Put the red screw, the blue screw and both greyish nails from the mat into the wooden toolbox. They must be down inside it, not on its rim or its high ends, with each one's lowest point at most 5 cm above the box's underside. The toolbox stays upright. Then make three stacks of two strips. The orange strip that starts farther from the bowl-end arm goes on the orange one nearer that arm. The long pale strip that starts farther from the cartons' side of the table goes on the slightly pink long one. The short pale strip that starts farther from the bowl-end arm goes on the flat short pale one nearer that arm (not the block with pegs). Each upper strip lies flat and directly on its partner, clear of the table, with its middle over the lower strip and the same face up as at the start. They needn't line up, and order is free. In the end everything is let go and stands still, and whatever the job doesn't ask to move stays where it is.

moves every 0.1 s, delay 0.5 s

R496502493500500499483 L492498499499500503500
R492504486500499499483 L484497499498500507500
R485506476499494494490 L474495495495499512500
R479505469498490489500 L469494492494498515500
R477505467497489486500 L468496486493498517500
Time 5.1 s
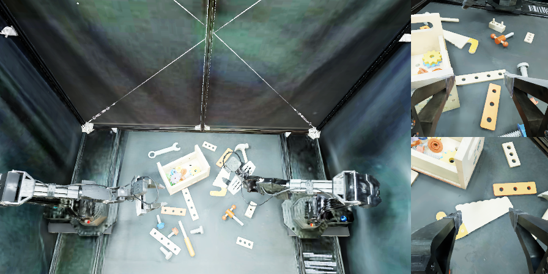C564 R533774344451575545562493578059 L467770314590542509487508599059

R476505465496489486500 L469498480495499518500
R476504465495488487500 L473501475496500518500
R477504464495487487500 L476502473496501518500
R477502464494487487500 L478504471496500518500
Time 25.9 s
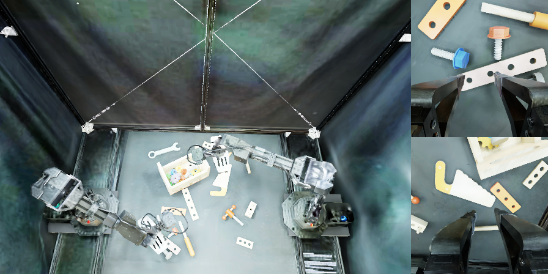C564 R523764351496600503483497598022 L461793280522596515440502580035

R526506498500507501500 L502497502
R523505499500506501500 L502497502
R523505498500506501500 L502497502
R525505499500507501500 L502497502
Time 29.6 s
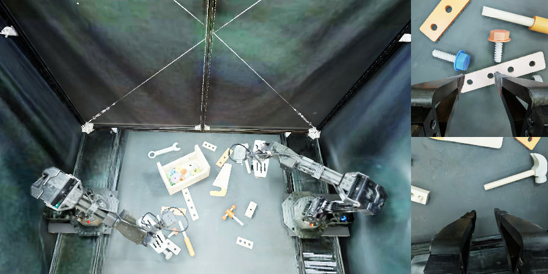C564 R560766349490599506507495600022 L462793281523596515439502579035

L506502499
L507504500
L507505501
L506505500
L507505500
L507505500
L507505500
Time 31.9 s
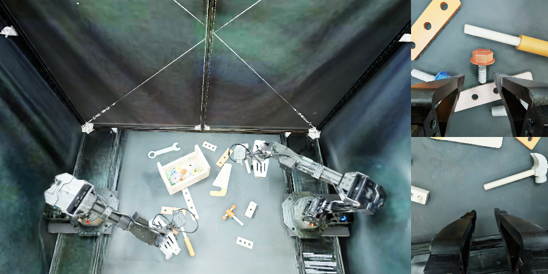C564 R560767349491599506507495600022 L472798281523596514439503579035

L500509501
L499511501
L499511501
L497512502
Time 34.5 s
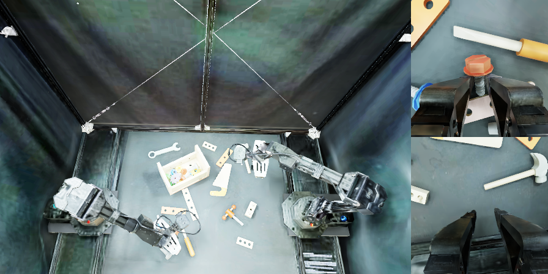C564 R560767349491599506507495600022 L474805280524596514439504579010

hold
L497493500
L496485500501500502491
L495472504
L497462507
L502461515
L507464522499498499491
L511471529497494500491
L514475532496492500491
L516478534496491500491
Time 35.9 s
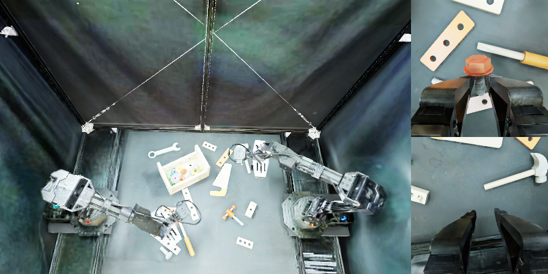C564 R560767349491599506507495600022 L474790289520597514437501578010

L514490537497491501491
L513491537496491502491
L511491538496491502491
L509492539497491502491
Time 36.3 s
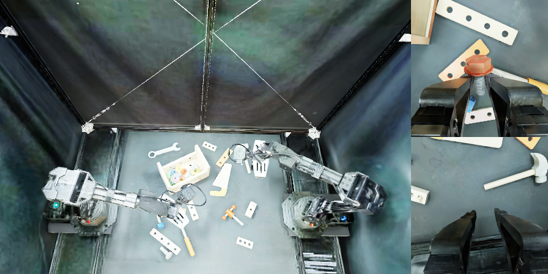C564 R560767349491599506507495600022 L479784301517598511429504571010

L508492539497491501491
L506494539497491501491
L505495540497491502491
L503496540498491502491
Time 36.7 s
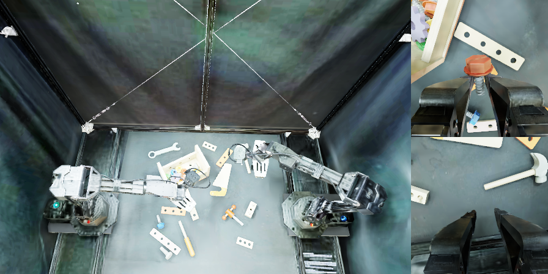C564 R560767349491599506507495600022 L483781314514599509422505562010

L502498540498491502491
L501502539498491501491
L500506539497491501491
L500503526498495501491
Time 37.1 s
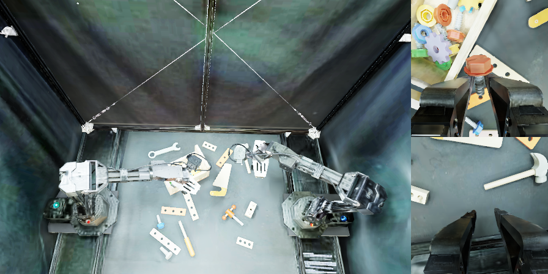C564 R560767349491599506507495600022 L485780328510599506415505553010

L500506520499495501491
L501510516499496501491
L501512516499495500491
L500506514500496499491
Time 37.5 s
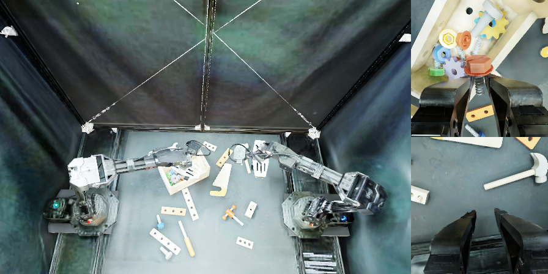C564 R560767349491599506507495600022 L485781341506600504410504543010

L501505509500497499491
L502506504500497499491
L502507503
L502506504500497500491
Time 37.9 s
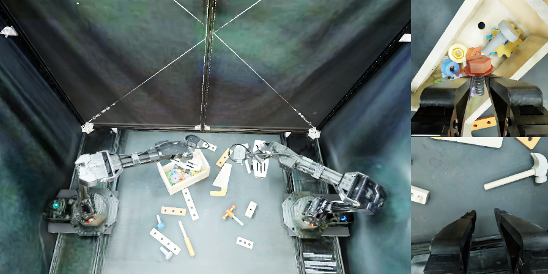C564 R560767349491599506507495600022 L485785348503600501407503538010

L500507504500497500491
L500506504500497500491
L501504504500496499491
L501504503500497500491
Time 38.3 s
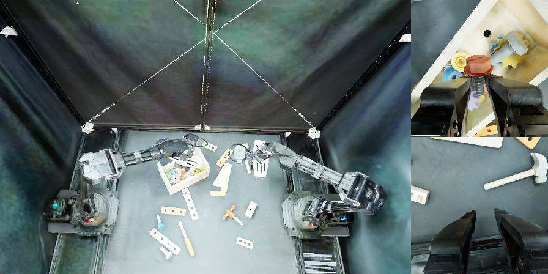C564 R560767349491599506507495600022 L484789351503600501406503535010

L501501502
L501498502
L502496502
L502496502
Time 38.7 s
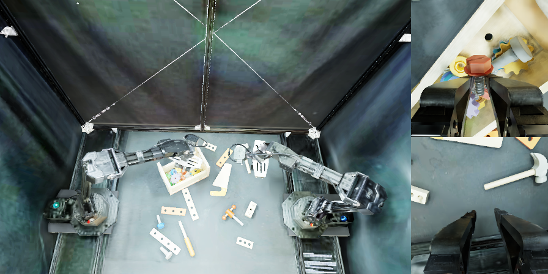C564 R560767349491599506507495600022 L484792352502600500406502533010

L502496502
L502495502
L502495502
L501496502
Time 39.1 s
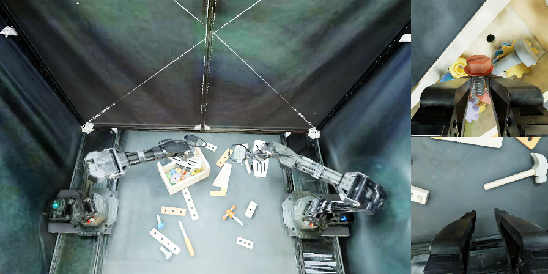C564 R560767349491599506507495600022 L484794352501600500405501531010

L501496502
L500497501
L501497501
L500497501
L500497501
L500497501
L500497501
L500497501
L500497501
L500497500
L500497500
L501498500
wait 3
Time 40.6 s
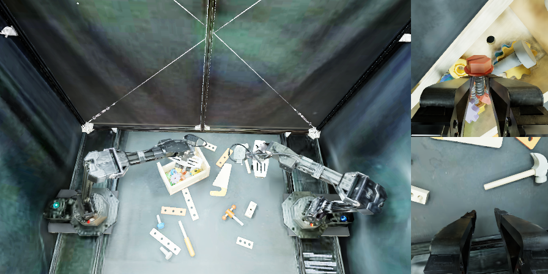C564 R560767349491599506507495600022 L484794353502600500405501531010

L500499500500500500514
L500500500500500500510
L500500500500500500507
hold
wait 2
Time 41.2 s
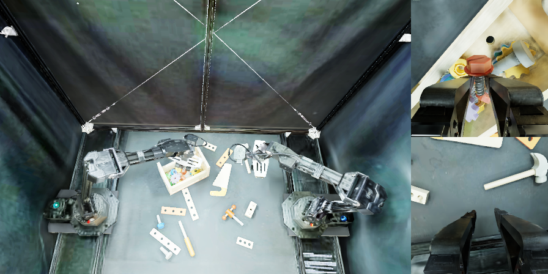C564 R560767349491599506507495600022 L485793353502600500405502531011

L500491499500505500500
L500482498500509500500
L501472491500516500538
L502467485500520499538
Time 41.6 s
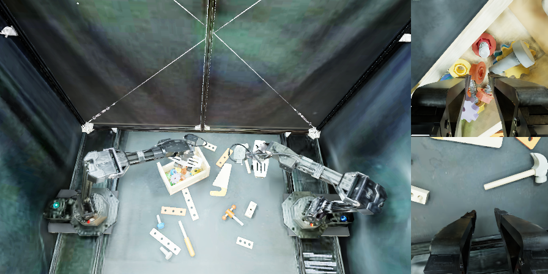C564 R560767349491599506507495600022 L485793353502600500405502531019

L504469475500523499526
L505473466500524500507
L504481459500524500500
L502486457500524500500
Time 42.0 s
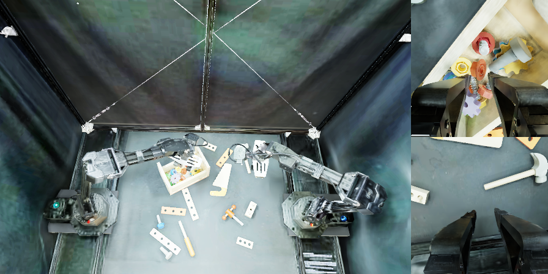C564 R560767349491599506507495600022 L484790353502600500407502536025

L499493456499524501500
L495498456499524502500
L492503456499524502500
L491505455500524501500
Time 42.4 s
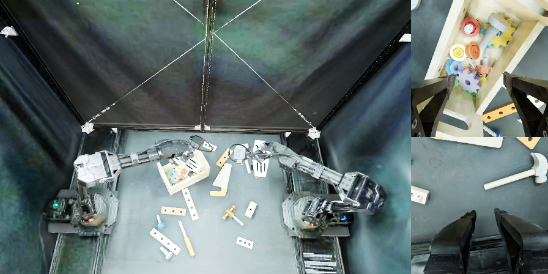C564 R560767349491599506507495600022 L485779345503600500419502559057

L489508456500524501500
L487509457500524501500
L486511458500524501500
L484512458499524501500
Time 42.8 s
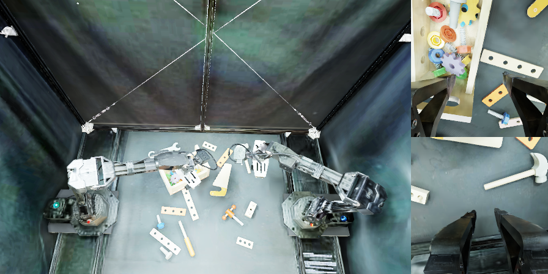C564 R560767349491599506507495600022 L485776331503600499439503579057

L482513459500524502500
L481513459500524502500
L480514460500524502500
L479515461500524502500
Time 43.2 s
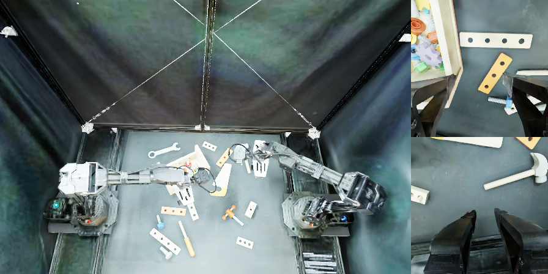C564 R560767349491599506507495600022 L483777317503600498463502593057

L479515461500524502500
L479515462500524501500
L477515462500524502500
L477514463500524502500
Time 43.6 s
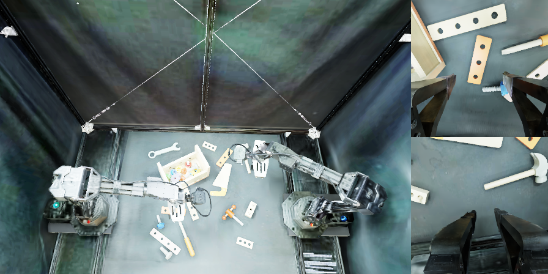C564 R560767349491599506507495600022 L478779304502600498490502599057

L477513463500524502500
L477512462500524502500
L476511462500524502500
L476510462500524502500
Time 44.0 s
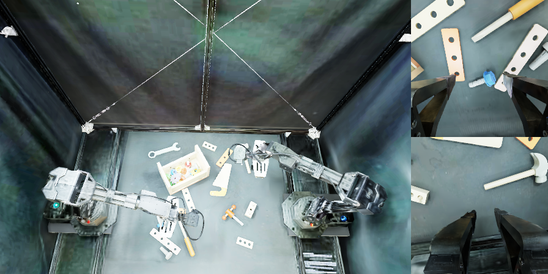C564 R560767349491599506507495600022 L472783291502600497518502598057

L482508475501516502500
L484508478501510502500
L485508479501506502500
L484510478500506502500
